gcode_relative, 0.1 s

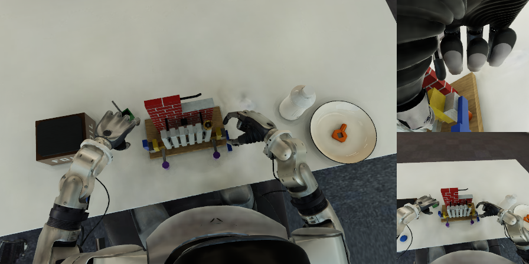R 260 -66 83, -9 71 -70, -100 -9 4, 42, tips -9 -64 139, -9 -120 138, 3 -76 82, 19 -75 79, 34 -83 75. L 279 186 73, 10 -2 -99, 89 -45 10, 47, tips -13 67 135, -14 128 132, 1 81 78, 15 83 79, 31 83 74. Camera 83 26 718, 28 -2 -96, -8 -100 0

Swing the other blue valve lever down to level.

T1 G91 G1 X-0.9 Y-0.4 Z-0.6 A-0.2 B0.1 C0.0 S39.9
T2 G91 G1 X-8.7 Y-1.8 Z4.5 A-8.0 B4.7 C2.9 S44.4
